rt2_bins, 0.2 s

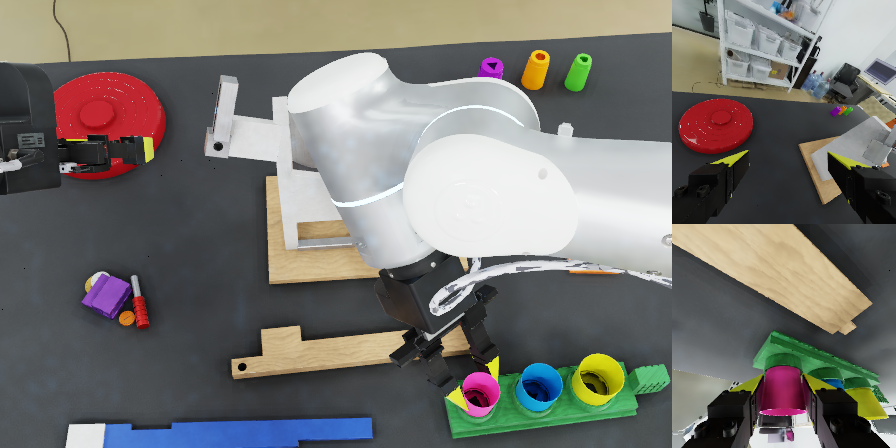R 447 -100 47, -57 -37 -73, 55 -83 -1, 38. L 690 274 183, 55 -50 -67, -33 -86 38, 85. Camera 182 68 842, 52 -3 -85, -7 -100 0

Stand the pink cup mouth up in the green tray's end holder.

0 129 128 127 128 128 128 96 128 128 128 128 128 128 0
